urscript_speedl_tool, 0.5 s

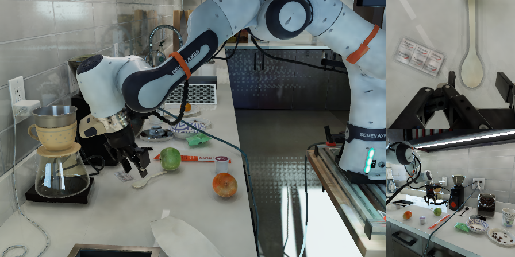R -164 441 1015, 22 93 31, 82 0 -57, 57. Camera 490, 0 30 96, 100 0 0

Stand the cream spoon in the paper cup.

speedl(in_tool([-0.004, -0.002, 0.021, 0.00, 0.00, 0.00]), a=5)
rq_move(91)
